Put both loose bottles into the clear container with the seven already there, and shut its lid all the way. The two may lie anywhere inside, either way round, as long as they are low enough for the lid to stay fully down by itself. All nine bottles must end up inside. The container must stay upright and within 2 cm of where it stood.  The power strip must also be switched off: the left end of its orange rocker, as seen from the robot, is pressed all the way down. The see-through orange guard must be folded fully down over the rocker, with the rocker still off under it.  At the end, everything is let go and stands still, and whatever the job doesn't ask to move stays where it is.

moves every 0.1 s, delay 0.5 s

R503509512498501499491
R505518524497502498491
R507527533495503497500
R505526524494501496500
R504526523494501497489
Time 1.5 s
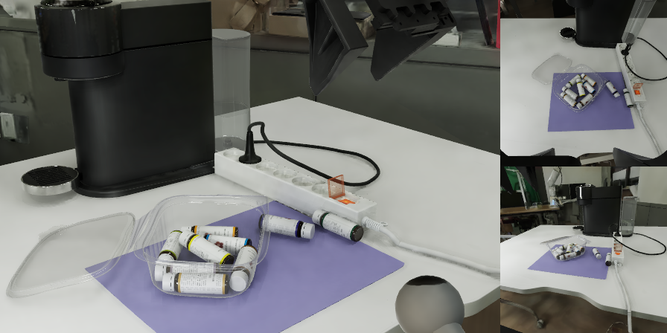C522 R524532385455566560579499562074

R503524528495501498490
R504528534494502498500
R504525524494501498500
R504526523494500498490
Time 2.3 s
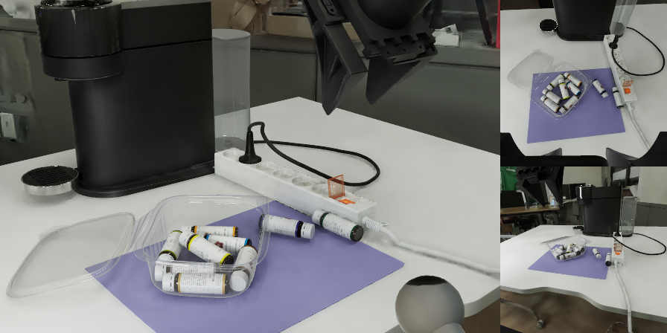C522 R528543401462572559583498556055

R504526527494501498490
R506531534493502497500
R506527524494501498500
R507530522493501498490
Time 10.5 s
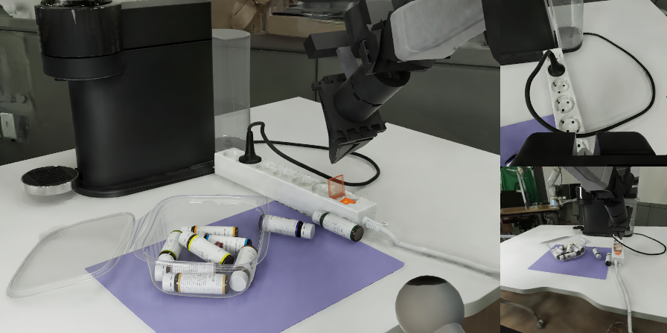C522 R534583468469566569590498543000

R497507496
R497507496
R497507497
R498505497
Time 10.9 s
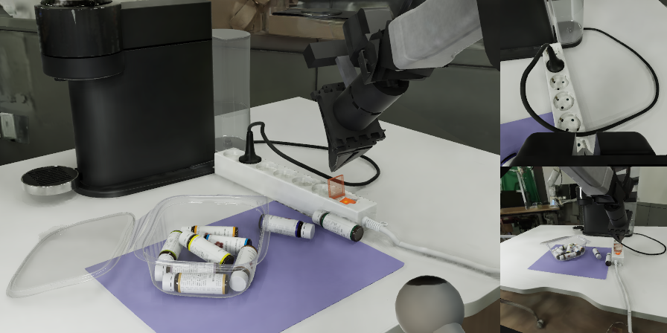C522 R534586468469567568590498543000

R498504498
R499503499
hold
hold
hold
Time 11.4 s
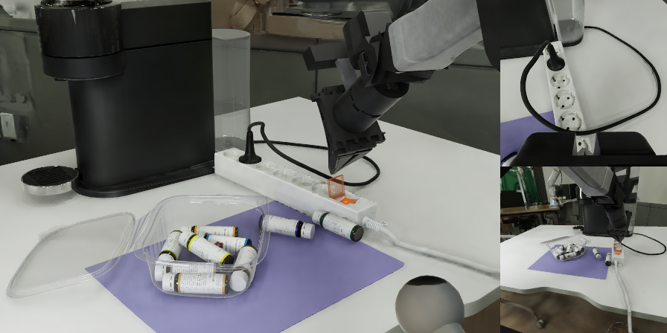C522 R533587467468567567590499544000

hold
hold
R507499495497500498500
R514499489493501496500
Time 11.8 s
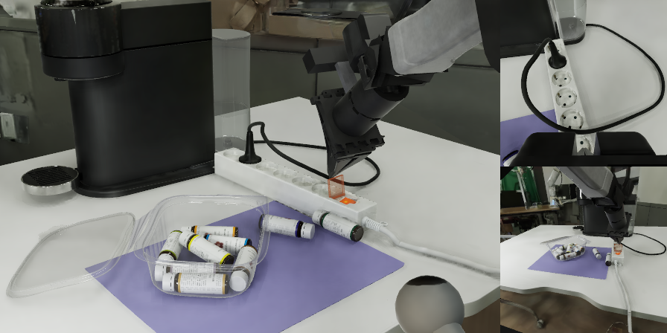C522 R533588467467567566590500544000

R517502484490500494500
R519505482488500494500
R516504487492500495500
R511499498498500496500
R507498501500500497500
R506501500499500496500
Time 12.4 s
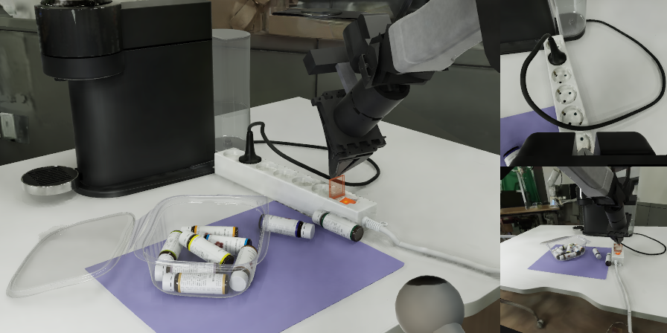C522 R534588465468570563590501544000

R506501501500500497500
R505502502500500497500
R504504502500500497500
R504507501500500496500
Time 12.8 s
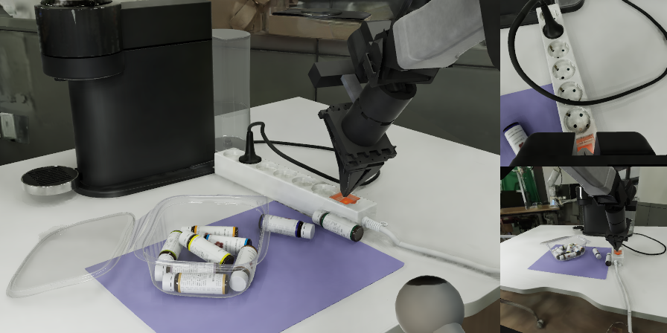C522 R537592459471579555590503544000

R503509500499500496500
R504510500499500496500
R504510500499500497500
R505510500499500497500
R505510500499500497500
R504510500499500496500
R504510500499500496500
R504509500499500497500
R505509500499500497500
R505509500499500497500
R505486498499500497500
R504462496500500497500
R500454493501495498514
R495446496506490499509
R489441499510483501517
R485440495511477503507
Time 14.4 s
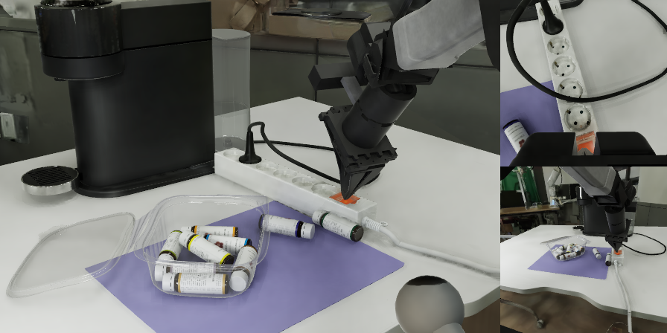C522 R538593458472580553590503544000

R480444493512473505518
R479451488511471505511
R478461484509470504517
R478468483508469504510
